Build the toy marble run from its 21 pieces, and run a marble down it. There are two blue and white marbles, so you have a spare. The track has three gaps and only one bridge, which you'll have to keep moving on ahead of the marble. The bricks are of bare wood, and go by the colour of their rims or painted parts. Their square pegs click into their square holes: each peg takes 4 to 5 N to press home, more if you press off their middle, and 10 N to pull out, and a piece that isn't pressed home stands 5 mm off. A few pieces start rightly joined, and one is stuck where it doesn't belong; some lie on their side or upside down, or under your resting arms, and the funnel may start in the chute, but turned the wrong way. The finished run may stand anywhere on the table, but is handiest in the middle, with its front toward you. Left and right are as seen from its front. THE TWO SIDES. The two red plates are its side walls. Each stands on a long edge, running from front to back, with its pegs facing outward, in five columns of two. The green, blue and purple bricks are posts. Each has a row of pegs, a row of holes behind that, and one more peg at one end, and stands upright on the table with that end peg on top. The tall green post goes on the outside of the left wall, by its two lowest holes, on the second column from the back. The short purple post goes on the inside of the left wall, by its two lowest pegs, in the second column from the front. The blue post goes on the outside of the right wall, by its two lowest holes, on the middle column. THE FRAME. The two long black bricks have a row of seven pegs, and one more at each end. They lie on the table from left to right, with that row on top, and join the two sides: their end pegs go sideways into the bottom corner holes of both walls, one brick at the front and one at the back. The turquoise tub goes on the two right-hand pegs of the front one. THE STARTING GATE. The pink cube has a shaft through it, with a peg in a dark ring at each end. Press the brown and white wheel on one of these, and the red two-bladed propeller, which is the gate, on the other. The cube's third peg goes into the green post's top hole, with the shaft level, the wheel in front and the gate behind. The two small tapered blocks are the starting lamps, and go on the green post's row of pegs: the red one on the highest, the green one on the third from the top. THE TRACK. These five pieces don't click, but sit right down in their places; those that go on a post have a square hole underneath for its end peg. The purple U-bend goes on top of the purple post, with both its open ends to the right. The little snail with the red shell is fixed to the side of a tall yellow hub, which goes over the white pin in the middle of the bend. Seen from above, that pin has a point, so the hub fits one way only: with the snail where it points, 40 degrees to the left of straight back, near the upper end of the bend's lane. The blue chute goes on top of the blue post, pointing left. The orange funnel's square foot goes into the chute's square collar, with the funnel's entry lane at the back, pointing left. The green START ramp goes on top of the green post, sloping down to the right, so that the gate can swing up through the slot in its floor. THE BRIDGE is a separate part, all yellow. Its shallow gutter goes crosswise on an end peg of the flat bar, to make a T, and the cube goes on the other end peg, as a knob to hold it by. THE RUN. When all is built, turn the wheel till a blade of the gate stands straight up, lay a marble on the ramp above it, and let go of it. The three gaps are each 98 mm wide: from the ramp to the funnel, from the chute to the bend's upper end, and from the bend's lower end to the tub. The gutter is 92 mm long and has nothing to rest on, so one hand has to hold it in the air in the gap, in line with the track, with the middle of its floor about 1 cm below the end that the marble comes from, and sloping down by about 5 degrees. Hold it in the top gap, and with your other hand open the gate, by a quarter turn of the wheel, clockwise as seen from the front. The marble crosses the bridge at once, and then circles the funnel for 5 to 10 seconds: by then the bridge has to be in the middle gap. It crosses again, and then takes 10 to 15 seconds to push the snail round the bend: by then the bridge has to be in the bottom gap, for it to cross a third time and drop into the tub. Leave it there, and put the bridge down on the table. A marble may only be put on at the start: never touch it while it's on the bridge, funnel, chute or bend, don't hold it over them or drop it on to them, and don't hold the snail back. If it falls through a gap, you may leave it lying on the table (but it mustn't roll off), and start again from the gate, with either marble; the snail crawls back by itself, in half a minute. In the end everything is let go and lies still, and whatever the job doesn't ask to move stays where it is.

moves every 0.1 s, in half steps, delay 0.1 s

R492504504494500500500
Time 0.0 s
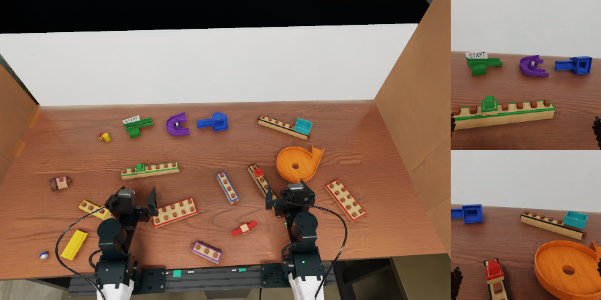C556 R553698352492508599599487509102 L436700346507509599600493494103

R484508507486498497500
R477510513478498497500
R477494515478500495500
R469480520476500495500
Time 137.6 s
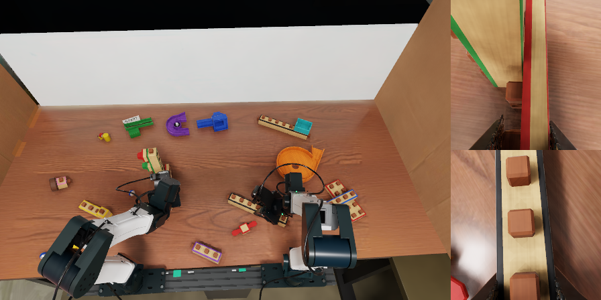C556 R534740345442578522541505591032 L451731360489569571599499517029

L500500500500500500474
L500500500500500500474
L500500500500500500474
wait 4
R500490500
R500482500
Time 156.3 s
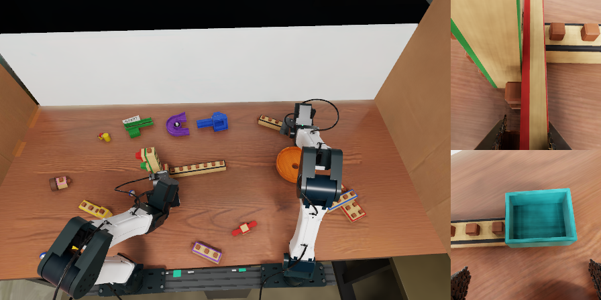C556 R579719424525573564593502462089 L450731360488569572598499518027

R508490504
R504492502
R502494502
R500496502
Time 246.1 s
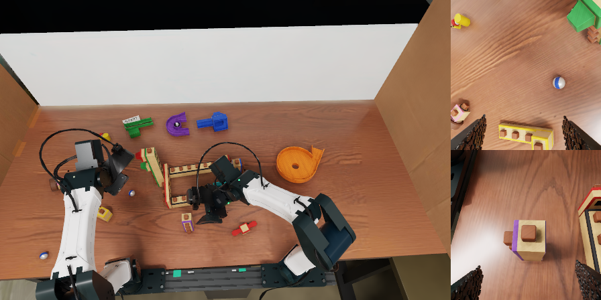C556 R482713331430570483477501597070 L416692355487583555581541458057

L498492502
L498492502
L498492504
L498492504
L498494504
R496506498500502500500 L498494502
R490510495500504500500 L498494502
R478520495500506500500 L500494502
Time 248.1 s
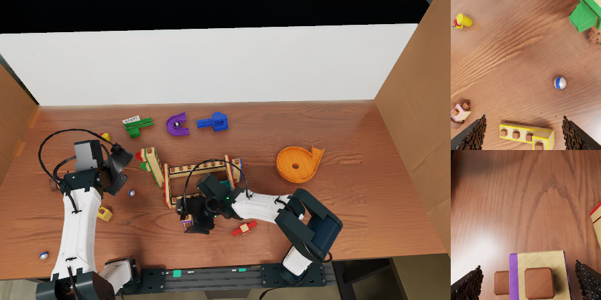C556 R472724327430570491488501599070 L416692354486582555582541459057

R492496500 L500494504
R492496500 L500494504
R492494500 L500494502
R492494500 L500494502
R492494500 L500494504
R492494500 L500494504
R492494500 L500494502
R494494502 L500494502
R496496502 L500494502
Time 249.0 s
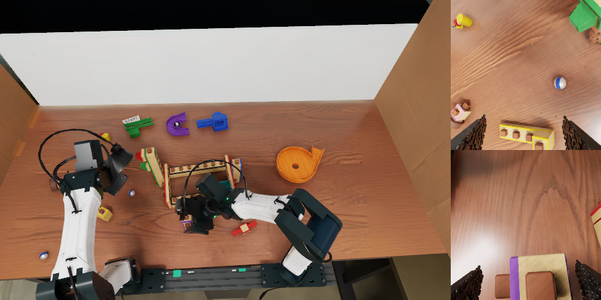C556 R472724327430570491488501599070 L416692355486582555582541459057

R498496502 L500494502
R498496502 L500494504
R498496502 L500494504
R498496502 L500496502
R498496502 L500496502
R498496502 L500496502
R498496502 L500496502
R498496502 L500496502
R498496502 L500496502
R498496502
hold
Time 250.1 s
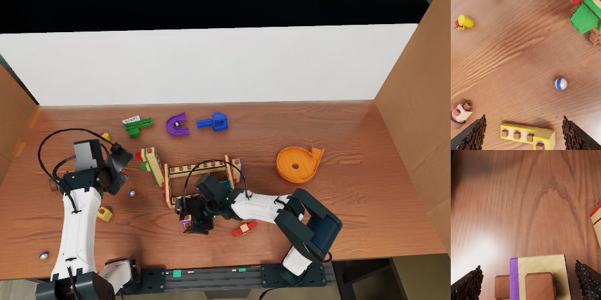C556 R472724327429570491488501599070 L416691355486582556582541459057

R498498502
R498498502502500500460
R498498502502500500460
R498498500500500500460
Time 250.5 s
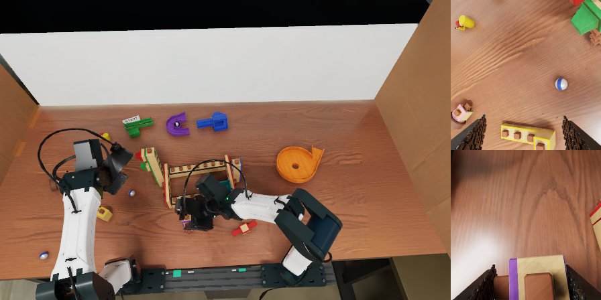C556 R472724327429570491489501599046 L416691355486582556582541460057

R498498500500500500460
R498498500500500500460
R498498500500500500460
hold
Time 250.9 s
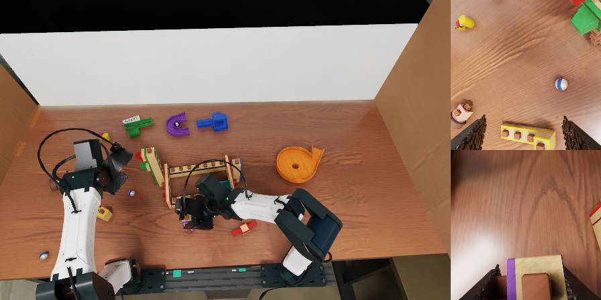C556 R472724327429570491489501599043 L416691355486582556582541460057

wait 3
R498488500 L490500495500496500500
R498478500 L482500493500492500500
R498466502 L473500488500488500500
R496452504 L469500484500486500500
R489434515504508502490 L457500480500482500500
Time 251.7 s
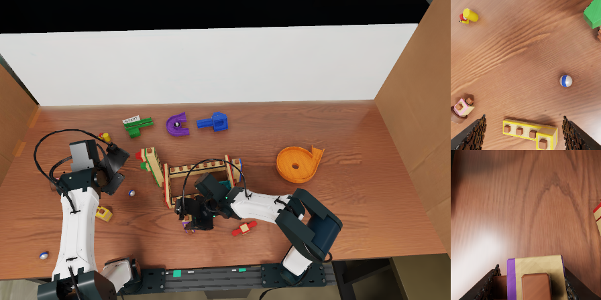C556 R473724327432572490489503599043 L412691354484582555583541463057

R482418527504516502490 L447500473500476500500
R476420539502526498490 L436502466500472500500
R475430547500536494490 L428502462500468500500
R482452539502530496490 L450504471498478498500
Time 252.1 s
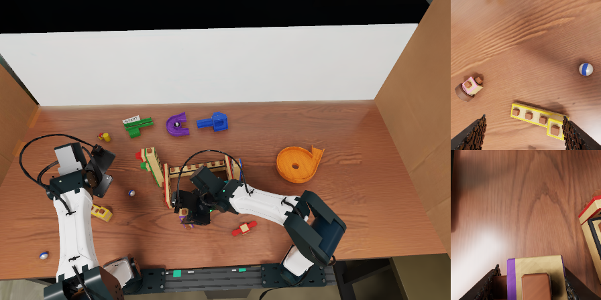C556 R471715329434575494497505600043 L402691350475582552588542476057

R483462543500536494490 L457504474498480498500
R487470545497542488490 L455504475498480498500
R483466553497548488490 L465504480498484500500
R483466557499552488490 L484506491498492500500
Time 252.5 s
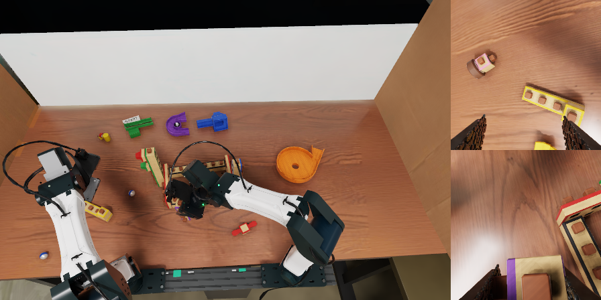C556 R468709335438579505514505599043 L393691345469582549590541488057

R487470557501554490490 L498506498
R489470557503556490490 L498504498
R493472558502556492490 L498504498
R493476558504558494490 L498506498
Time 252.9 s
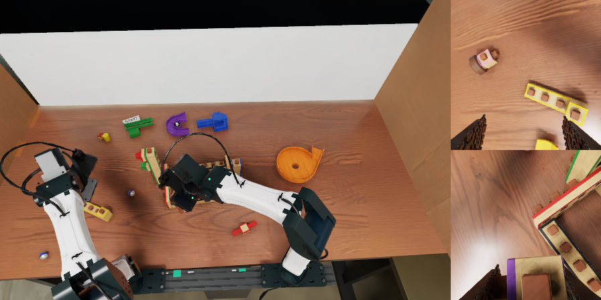C556 R465704341447583518538505592043 L393691345468582548590541490057

R495482558506558496490 L498504498
R495488556506558496490 L498506498
R497496556508558498490 L498506498
R497502556510558501490 L498506498
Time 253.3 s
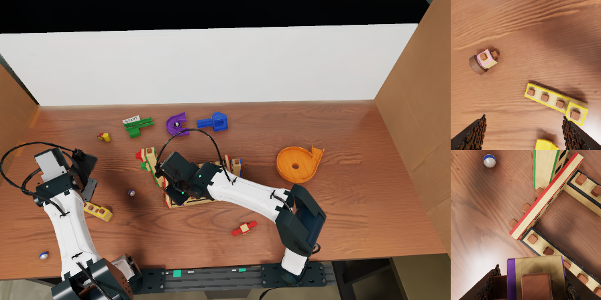C556 R463703348456584532561502579043 L393691345468582548590541490057

R497506554512558503490 L498506498
R495508554514560503490 L498504498
R495506554518560507490 L498504498
R495506554520558509490 L498504498
